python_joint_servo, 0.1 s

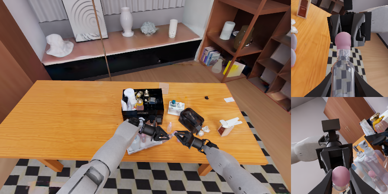R joints -14 -24 31 54 -62 -1 72, 569 -113 251, 36 90 23, 76 -14 -64, 23. L joints 29 12 -40 -48 19 12 77, 559 -60 229, -22 -93 -28, -86 5 51, 29. Torso joints -30. Base. Camera 158 61 999, 68 1 -73, 0 -100 0
right.servo_j([-0.247, -0.415, 0.546, 0.938, -1.077, -0.013, 1.258])
right.gripper.move(0.023)
left.servo_j([0.509, 0.213, -0.703, -0.839, 0.339, 0.206, 1.338])
left.gripper.move(0.029)
torso.move(-0.030)
base.move(0.000, 0.000, 0.000)

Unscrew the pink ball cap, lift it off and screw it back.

right.servo_j([-0.247, -0.403, 0.549, 0.926, -1.076, -0.006, 1.245])
right.gripper.move(0.000)
left.servo_j([0.506, 0.217, -0.702, -0.847, 0.332, 0.207, 1.319])
left.gripper.move(0.000)
